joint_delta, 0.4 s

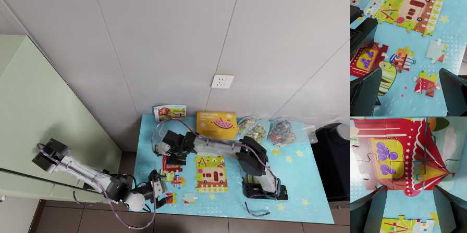R joints 70 127 97 -43 -8 -24, 146 41 30, -4 33 -94, 100 10 0, 67. L joints -113 65 25 11 -43 -20, -19 83 126, 38 -86 -35, -92 -40 -1, 84. Camera -126 46 1001, 47 2 -88, 6 -100 1

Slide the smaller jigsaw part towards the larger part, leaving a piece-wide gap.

R502507483522504500493 L500500500500500500501
